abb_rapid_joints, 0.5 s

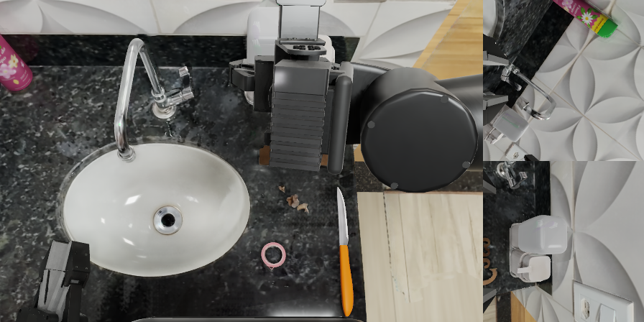R joints -116 -36 110 -130 -152 -10 -77, 453 -50 270, 64 -2 -76, -2 -100 1, 94. L joints 76 23 -5 -143 42 -32 -4, 227 235 173, 99 -11 2, -10 -79 60, 35. Camera 157 2 757, 33 0 -94, 1 -100 0
T_ROB_R: MoveAbsJ [-115.6,-36.4,110.4,-129.6,-152.4,-9.9,-76.8], vmax, fine, tool0;
T_ROB_R: g_MoveTo 93.8;
T_ROB_L: MoveAbsJ [75.9,23.0,-4.5,-142.5,42.1,-31.6,-4.1], vmax, fine, tool0;
T_ROB_L: g_MoveTo 35.4;

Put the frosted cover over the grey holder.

Stop;
